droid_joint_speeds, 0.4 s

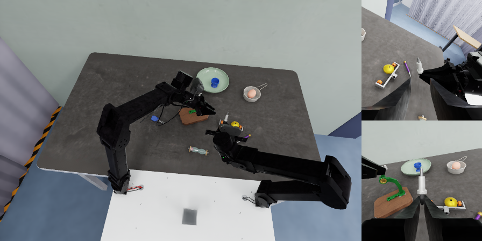R joints 63 67 31 5 58 37, 271 -123 161, 94 -1 -33, -6 -99 -16, 6. L joints -33 101 83 -25 53 11, 300 -61 213, -11 -90 -42, -89 -10 45, 29. Camera -181 40 911, 52 3 -86, 9 -100 1

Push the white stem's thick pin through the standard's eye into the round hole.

[0.05, 0.09, -0.07, 0.38, 0.00, -0.25, 1.00, -0.04, 0.04, 0.01, 0.07, -0.01, -0.06, 0.67]
